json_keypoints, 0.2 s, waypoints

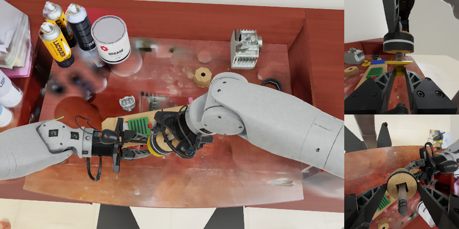R 343 16 207, -2 45 -89, 22 87 43, 70. L 342 51 147, 5 -98 -21, -100 -6 1, 22. Camera 103 -12 972, 38 2 -93, 6 -100 0
{"right": {"points": [345.0, -37.4, 314.7, 333.2, -22.6, 188.0, 353.1, 55.6, 226.9]}, "left": {"points": [335.3, 168.3, 172.4, 321.0, 49.9, 147.4, 362.7, 52.4, 147.0]}}

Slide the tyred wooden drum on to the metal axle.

{"right": {"points": [343.6, -31.2, 301.8, 336.0, 1.3, 184.0, 346.8, 43.6, 204.9]}, "left": {"points": [335.3, 168.2, 172.4, 331.9, 50.5, 147.3, 351.8, 51.6, 147.1]}}
